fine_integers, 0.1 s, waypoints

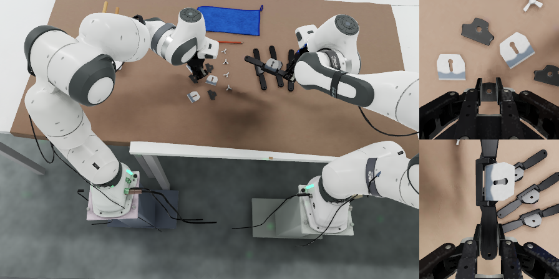R 372 -227 149, 18 22 -96, 92 -37 9, 24. L 421 118 31, 3 -2 -100, -77 -64 -1, 23. Camera -299 25 1114, 37 2 -93, 7 -100 1
37224,-22674,14898,-25022,-17125,-4196,2364,42137,11790,3129,28338,-13329,563,2301

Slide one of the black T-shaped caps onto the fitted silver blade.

37198,-22607,14952,-24992,-17128,-4118,48,41568,10936,11945,28679,-11718,2780,33
